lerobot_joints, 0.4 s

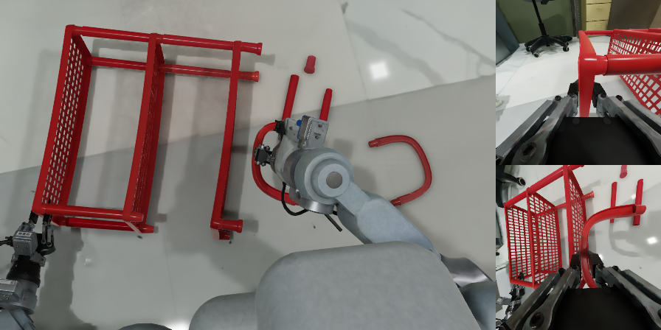R joints -56 74 -9 119 98 -27 80, 387 20 275, 41 30 -86, -22 -89 -41, 15. L joints 89 -67 -62 -65 -21 -25 48, 355 507 167, 94 -17 -28, -20 -98 -5, 18. Camera 69 80 1432, 25 -3 -97, -11 -99 0
{"right_j1.pos": -55.7, "right_j2.pos": 73.8, "right_j3.pos": -9.4, "right_j4.pos": 118.7, "right_j5.pos": 97.9, "right_j6.pos": -26.8, "right_j7.pos": 80.5, "right_grip.pos": 14, "left_j1.pos": 88.6, "left_j2.pos": -67.3, "left_j3.pos": -62.2, "left_j4.pos": -65.2, "left_j5.pos": -21.5, "left_j6.pos": -24.6, "left_j7.pos": 47.6, "left_grip.pos": 18}

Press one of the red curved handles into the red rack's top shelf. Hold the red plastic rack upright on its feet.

{"right_j1.pos": -46.1, "right_j2.pos": 71.3, "right_j3.pos": -7.6, "right_j4.pos": 127.9, "right_j5.pos": 111.6, "right_j6.pos": -27.3, "right_j7.pos": 80.5, "right_grip.pos": 0, "left_j1.pos": 101.3, "left_j2.pos": -72.3, "left_j3.pos": -66.0, "left_j4.pos": -94.4, "left_j5.pos": -11.7, "left_j6.pos": -17.3, "left_j7.pos": 36.4, "left_grip.pos": 0}
